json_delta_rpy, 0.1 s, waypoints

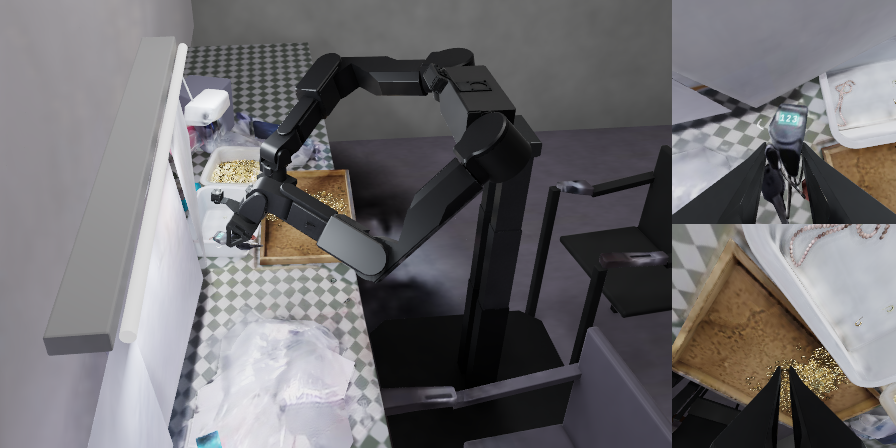R 480 -162 103, -2 -1 -100, 66 -75 -1, 10. L 601 53 148, 49 -15 -86, -31 -95 -2, 39. Camera 503 1569 1216, -9 -82 -56, -99 11 0

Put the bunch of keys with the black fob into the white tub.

{"right": {"position": {"x": 45.2, "y": -22.4, "z": 16.7}, "rotation": {"roll": 0.8, "pitch": -1.8, "yaw": -8.3}, "grip": 0.00}, "left": {"position": {"x": 9.9, "y": -51.2, "z": 6.0}, "rotation": {"roll": -1.0, "pitch": -3.2, "yaw": -7.0}, "grip": 0.00}}
